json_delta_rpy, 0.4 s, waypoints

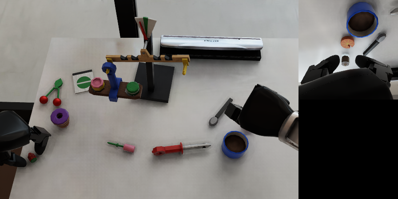R 324 -226 65, 47 -15 -87, 29 96 0, 30, tips -13 59 126, -14 97 123, -48 37 56. L 268 255 9, -27 -20 -94, 60 -80 0, 26, tips 22 69 121, 26 102 127, 51 42 48. Camera -3 -26 708, 50 2 -87, -2 -100 -4

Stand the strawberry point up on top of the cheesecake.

{"right": {"rotation": {"roll": 0.0, "pitch": 0.0, "yaw": -0.1}, "grip": 0.38, "thumb": {"thumb_x": 0.1, "thumb_y": 0.9, "thumb_z": -0.2}, "index": {"index_x": 0.2, "index_y": -0.8, "index_z": -0.2}}, "left": {"position": {"x": 0.6, "y": -2.1, "z": 0.1}, "rotation": {"roll": -0.8, "pitch": 0.0, "yaw": 0.3}, "grip": 0.17, "thumb": {"thumb_x": -0.8, "thumb_y": 2.6, "thumb_z": -0.6}, "index": {"index_x": -0.8, "index_y": -2.8, "index_z": -0.8}, "middle": {"middle_x": 0.0, "middle_y": 0.0, "middle_z": -0.1}}}
